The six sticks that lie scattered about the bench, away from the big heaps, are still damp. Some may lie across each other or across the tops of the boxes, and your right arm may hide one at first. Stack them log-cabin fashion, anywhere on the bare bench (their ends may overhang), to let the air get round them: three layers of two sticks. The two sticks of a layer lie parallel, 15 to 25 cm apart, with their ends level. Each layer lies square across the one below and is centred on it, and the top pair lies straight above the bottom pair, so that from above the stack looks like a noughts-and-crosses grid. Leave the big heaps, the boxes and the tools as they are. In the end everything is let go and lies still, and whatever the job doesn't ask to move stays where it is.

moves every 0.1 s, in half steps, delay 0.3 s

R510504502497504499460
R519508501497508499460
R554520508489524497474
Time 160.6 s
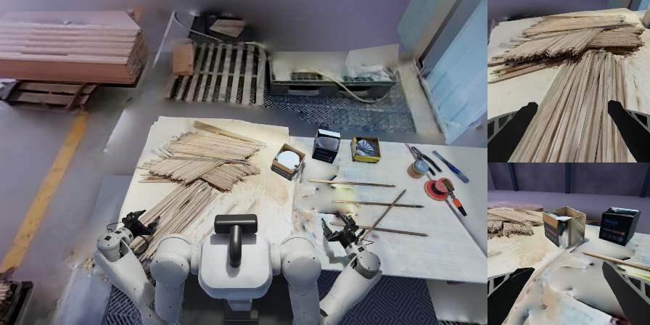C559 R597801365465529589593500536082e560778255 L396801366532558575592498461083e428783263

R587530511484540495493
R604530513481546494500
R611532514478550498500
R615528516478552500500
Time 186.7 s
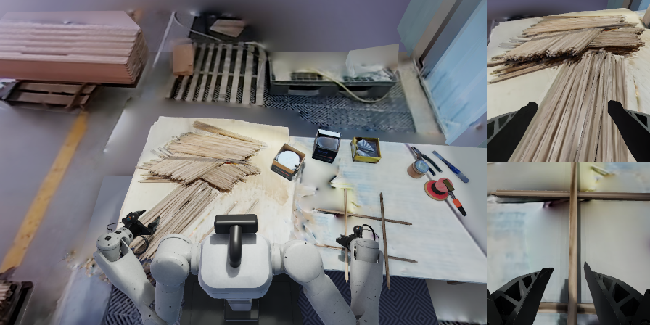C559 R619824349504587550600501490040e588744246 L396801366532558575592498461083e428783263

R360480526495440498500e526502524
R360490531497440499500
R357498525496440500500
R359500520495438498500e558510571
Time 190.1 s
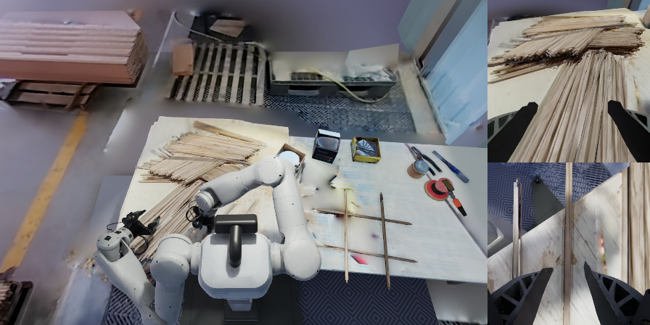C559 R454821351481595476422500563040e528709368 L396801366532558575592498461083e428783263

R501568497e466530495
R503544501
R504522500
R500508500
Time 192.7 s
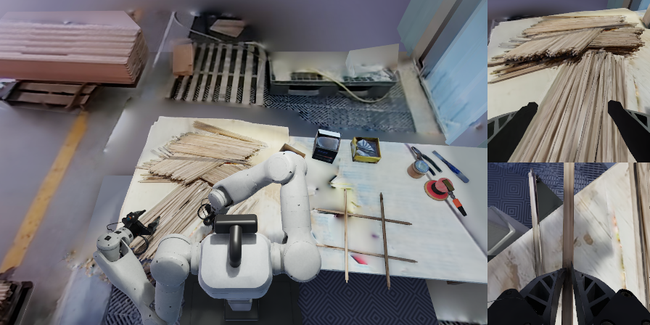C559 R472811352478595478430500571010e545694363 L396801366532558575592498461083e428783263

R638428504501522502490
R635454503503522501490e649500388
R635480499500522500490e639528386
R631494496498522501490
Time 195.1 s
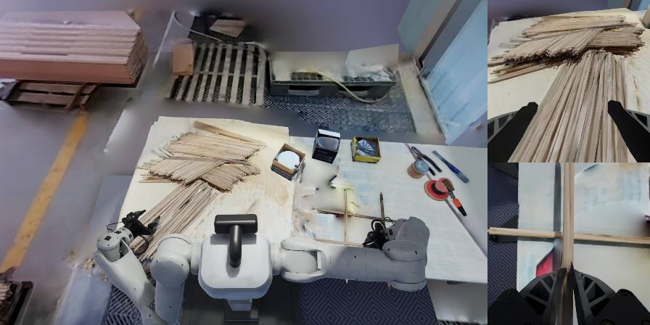C559 R639821333469595505514499599010e613704293 L396801366532558575592498461083e428783263

R503534496
R499518498
R504506498
R501504497
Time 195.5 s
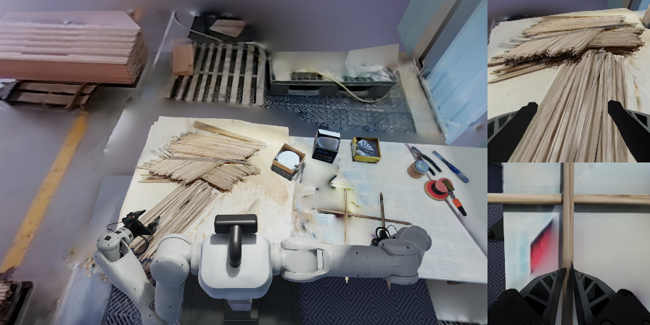C559 R643833331469595505517500599010e615715297 L396801366532558575592498461083e428783263

hold
hold
hold
hold
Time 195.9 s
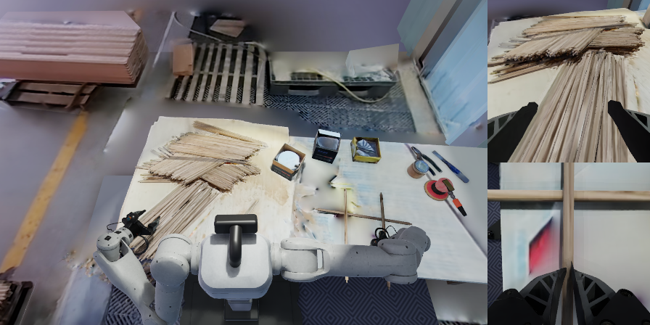C559 R644834331470595505517500599010e616716297 L396801366532558575592498461083e428783263

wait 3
R498500501500500500532
R498500501500500500532
R501492502500500500523
R503486501500500500505
R501466502
R499448503
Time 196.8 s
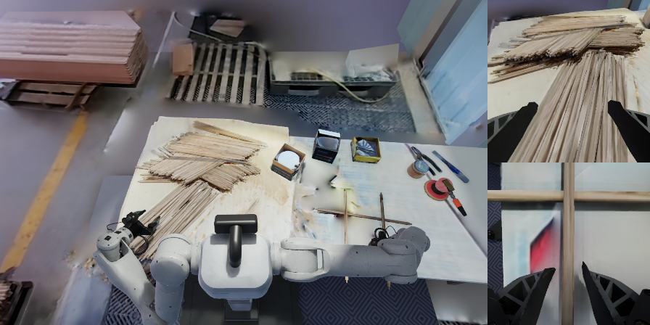C559 R643834331470595505517500599040e615715297 L396801366532558575592498461083e428783263

R487440505502498499500
R471442509502494499500
R426460514500486500500
R391476517501478502500
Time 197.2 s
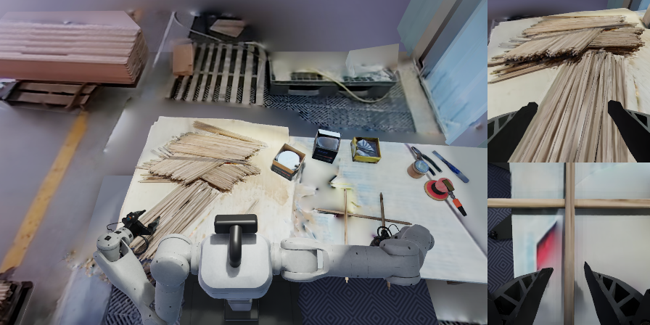C559 R643825330470595505517500599041e614709295 L396801366532558575592498461083e428783263

R362488521502472504500
R357494521501472502500
R352496524502472504500
R354496523501472502500
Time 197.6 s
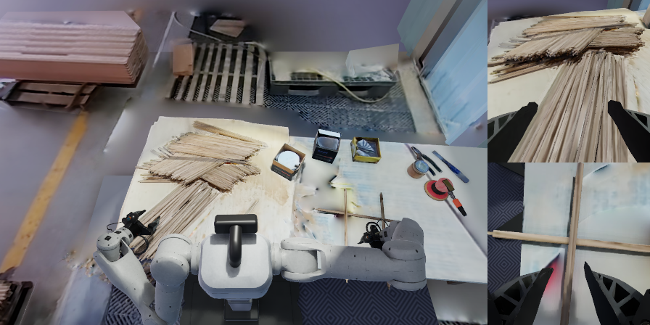C559 R624819333470596500503501600041e611699291 L396801366532558575592498461083e428783263

R356496522501472502500
R355496520501472502500
R354498518501472502500e511520526
R354496518499470503500e518538534
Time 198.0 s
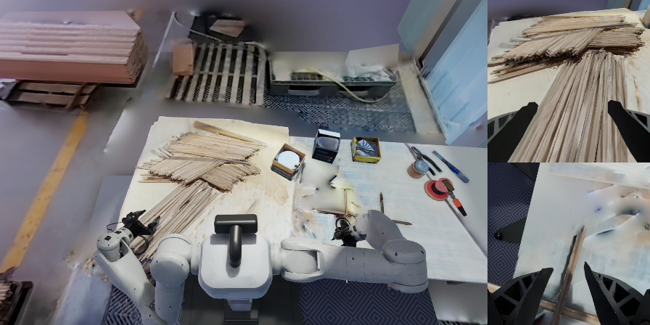C559 R592819338471595494481501598041e610697291 L396801366532558575592498461083e428783263

R356498515499470503500
R354498518502472504500
R354496518502472504500
R355494520502470504500
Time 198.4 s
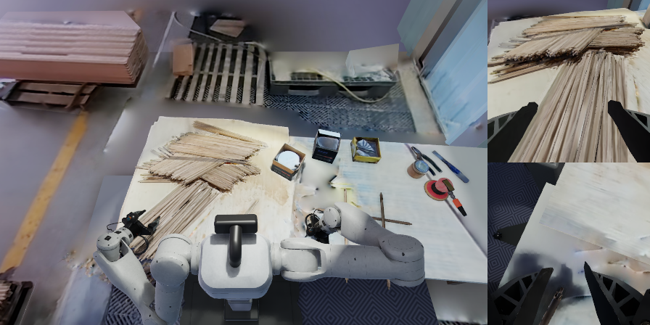C559 R566819341472595488464501593041e613707297 L396801366532558575592498461083e428783263

R353494521502472504500
R352494524500474504500
R351494522500472504500
R353496521502472504500
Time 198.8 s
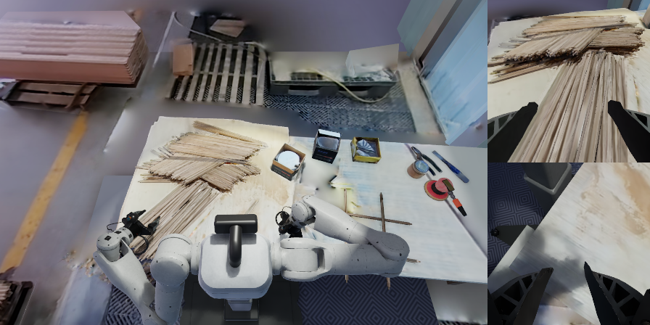C559 R534820345476595482444502583041e610740312 L396801366532558575592498461083e428783263

R356496519501472502500
R367496523502472499500
R379498523502474499500
R388500519500476500500
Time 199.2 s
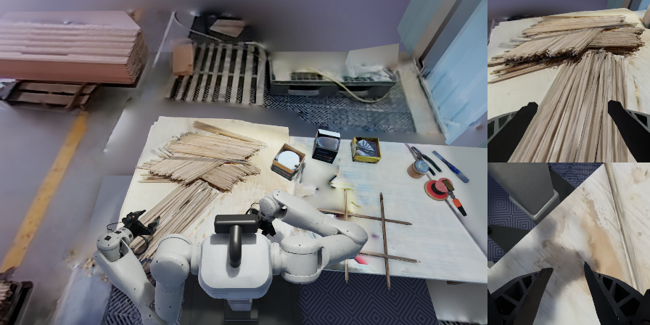C559 R507819348478595478430500572041e594762331 L396801366532558575592498461083e428783263

R427500511499486498500
R464500505501492497500e465474541
R490500503e490476523
R500500504
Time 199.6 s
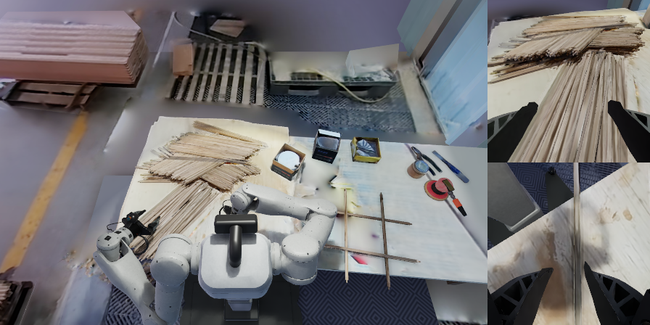C559 R484819351481595475420499560041e576763351 L396801366532558575592498461083e428783263

hold
hold
hold
R501510502
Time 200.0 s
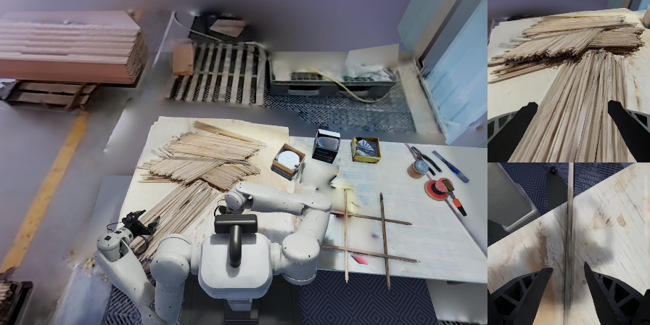C559 R483819352482595475419500559041e573762354 L396801366532558575592498461083e428783263

R501520502500502500500
R501550502
R503574501498504501500e504498500
R505578497e502494504
R511568503
R504542500
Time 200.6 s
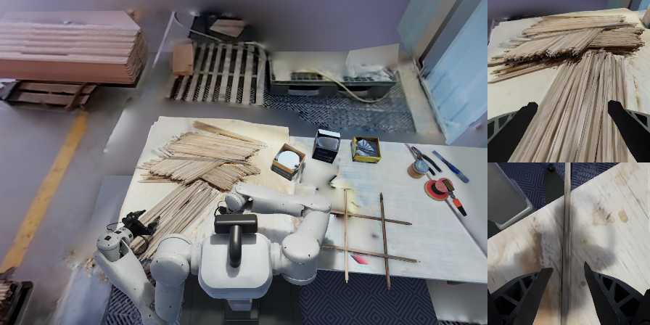C559 R482828352480595475420499560041e573762353 L396801366532558575592498461083e428783263

R503522496
R499508498e497492508
R501504497e497490508
hold
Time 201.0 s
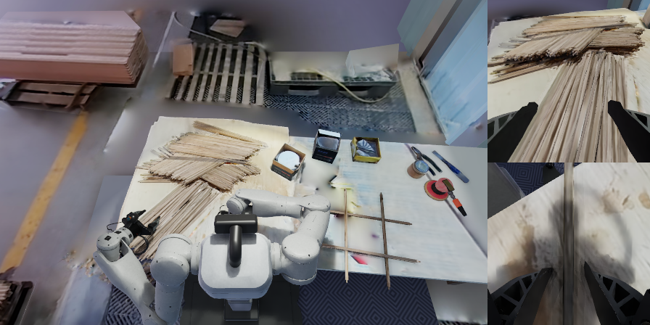C559 R483837352481595475420500561041e573762354 L396801366532558575592498461083e428783263

hold
hold
R500500500500500500460
R500500500500500500460
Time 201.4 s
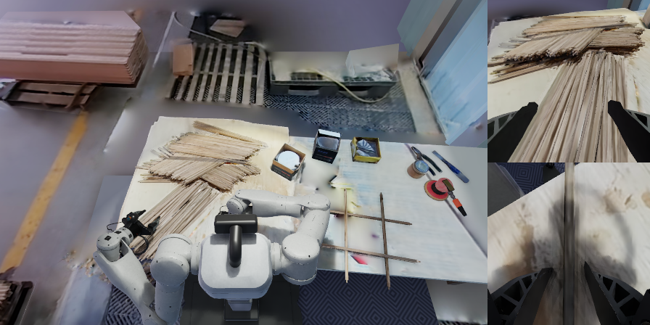C559 R483838352481595475420500560041e573762354 L396801366532558575592498461083e428783263

R500500500500500500474
R500500500500500500490
R500500500500500500490
R500500500500500500490
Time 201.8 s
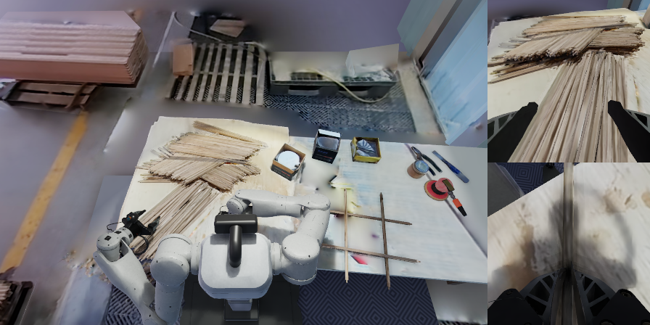C559 R483838352481595475420500560010e573761354 L396801366532558575592498461083e428783263

R500490500
R500480500
R506454503
R512430505502502499490e520456517
R548420513504510503490e560442498
R586422518505514504490
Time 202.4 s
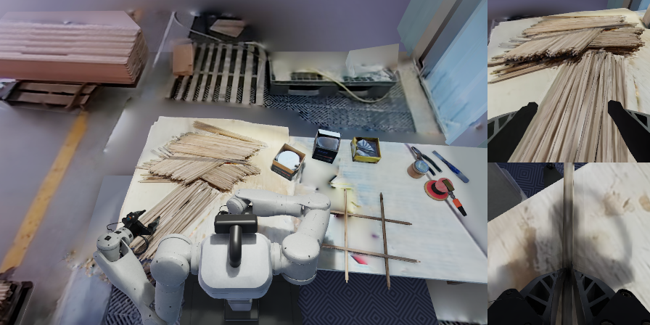C559 R484831352481595475421501561010e577757354 L396801366532558575592498461083e428783263

R616440523506522503490
R626454520507524505490
R635478519506524506490
R635494519507524505490
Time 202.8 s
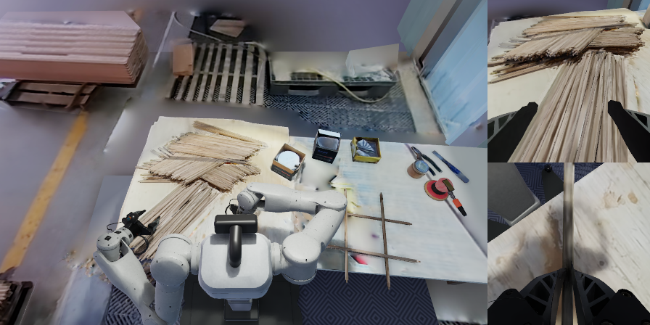C559 R503818355476595480429497570010e594747344 L396801366532558575592498461083e428783263

R635500517506526503490
R635498517504526503490
R636500519505526502490
R640502521506526503490
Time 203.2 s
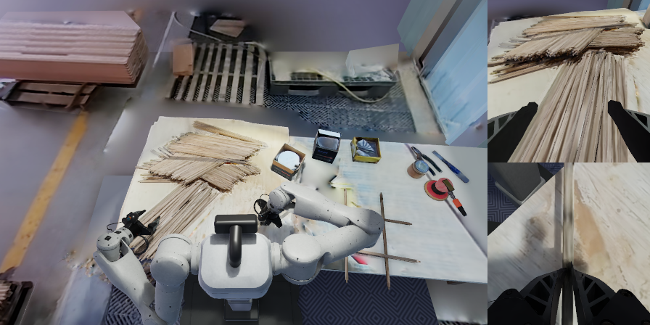C559 R531816359469595489443491581010e611735320 L396801366532558575592498461083e428783263

R641502518505526502490
R642502520504528500490
R640502517505526502490
R643502518507526501490e495454460
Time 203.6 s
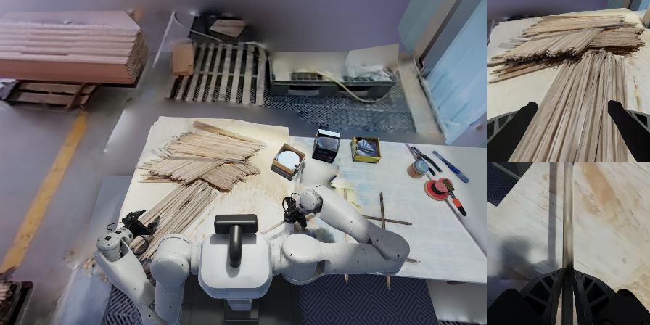C559 R556815363466594498456486589010e616725302 L396801366532558575592498461083e428783263

R643502518507528501490e494460476
R644502517504526500490
R644502517504526500490
R644502517506528499490
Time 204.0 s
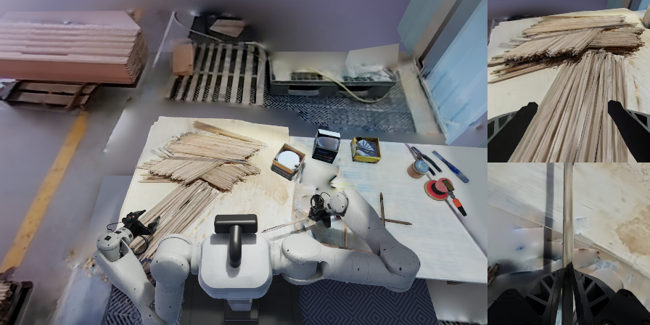C559 R584815367465593510474480594010e615718292 L396801366532558575592498461083e428783263

R644504517506528499490
R644506517506526499490
R641520518506526499490
R642534516505526497490e506536549
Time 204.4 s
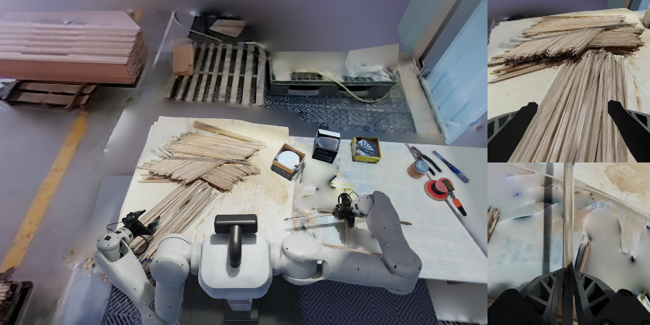C559 R616815372467592522494475597010e615718293 L396801366532558575592498461083e428783263

R631546512504524498490
R622550513504522498490
R581550507504516498490
R545550499501508497490
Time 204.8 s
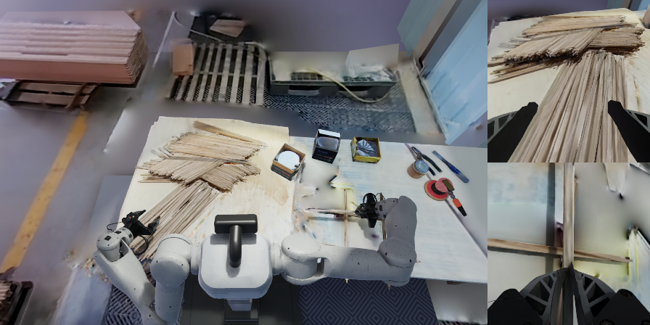C559 R640821375472591530509471595010e616724300 L396801366532558575592498461083e428783263

R519542497
R507534496
R502520495
R500512496
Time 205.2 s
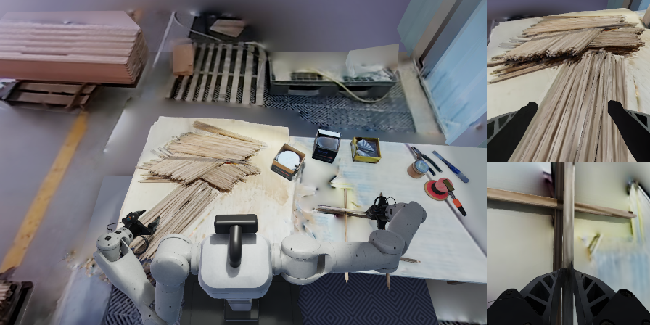C559 R651831377475590535516469594010e615733309 L396801366532558575592498461083e428783263

R501504497
R500502496
R500502496
hold
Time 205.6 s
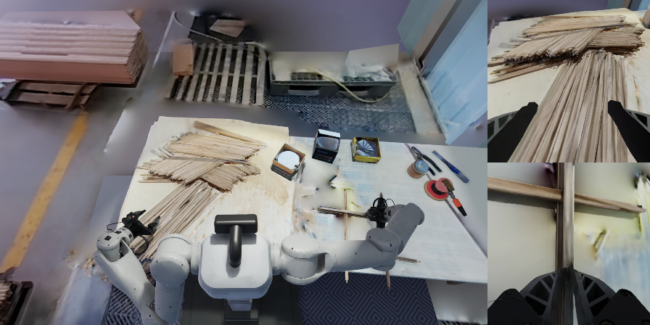C559 R652833377475590534516469594010e614735310 L396801366532558575592498461083e428783263

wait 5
R500500500500500500540
R500500500500500500540
R500488500500500500535
R500476500500500500515
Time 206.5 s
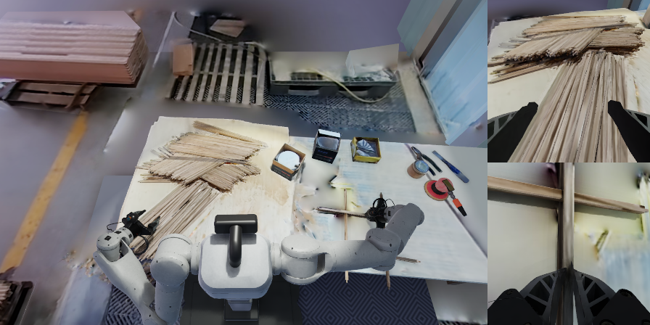C559 R651833377475591534515469594019e615735310 L396801366532558575592498461083e428783263

R508440503
R514410504
R536402504
R550412501
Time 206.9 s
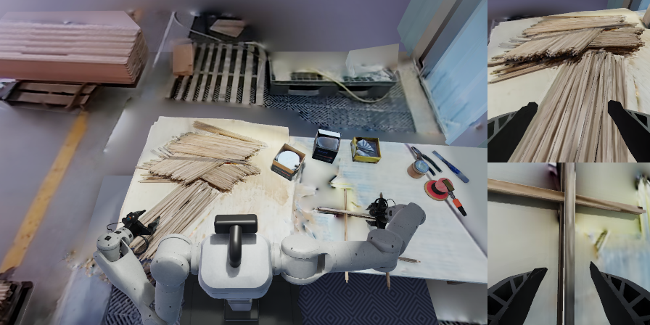C559 R652828375474591532515471594054e615733308 L396801366532558575592498461083e428783263

R542446503
R527474508
R508492507
R503494505
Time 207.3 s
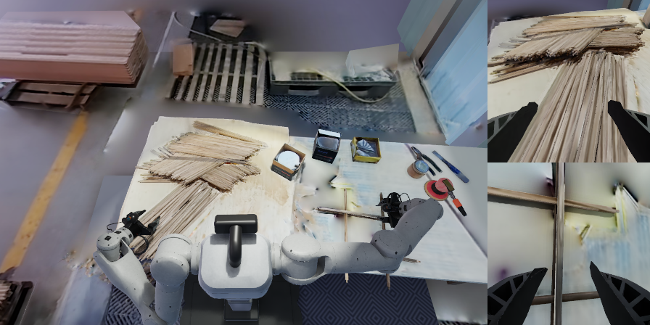C559 R661812374475591533515470594054e615730308 L396801366532558575592498461083e428783263

R499498503
R497498504
hold
R497500504
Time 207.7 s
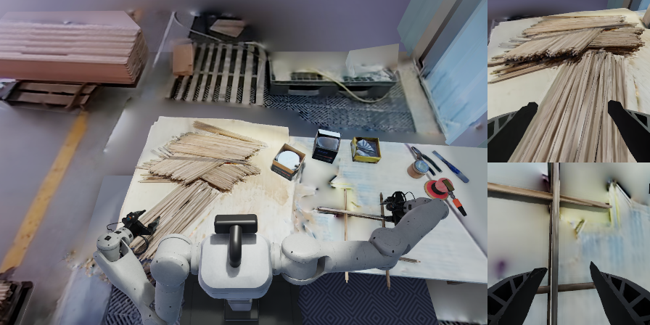C559 R662811374475591534515469594054e615731309 L396801366532558575592498461083e428783263

hold
hold
hold
hold
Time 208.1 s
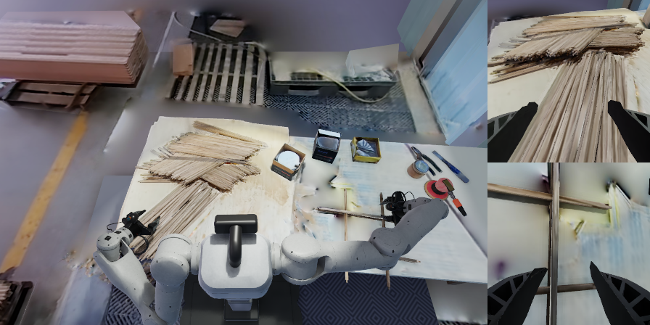C559 R661811375475591534515469594054e615731309 L396801366532558575592498461083e428783263

hold
hold
hold
hold
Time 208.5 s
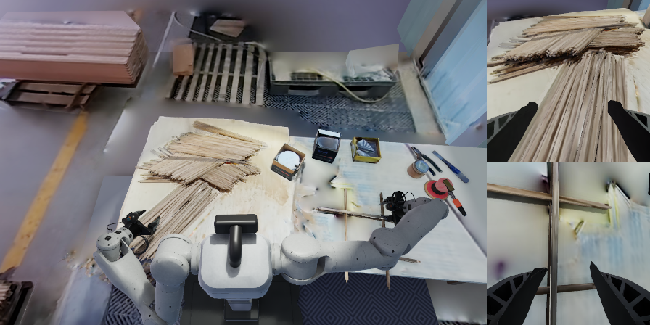C559 R661811375475591534515469594054e615731309 L396801366532558575592498461083e428783263

hold
hold
hold
hold
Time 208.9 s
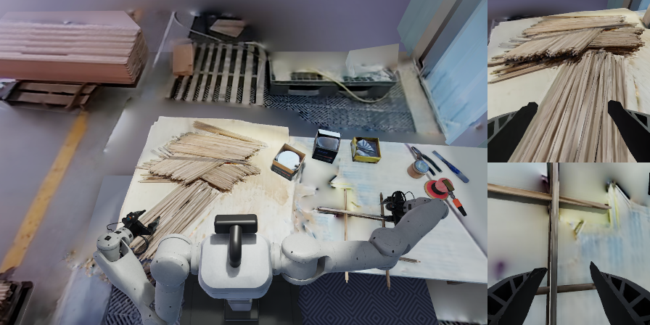C559 R661811375475591534515469594054e615731309 L396801366532558575592498461083e428783263

done
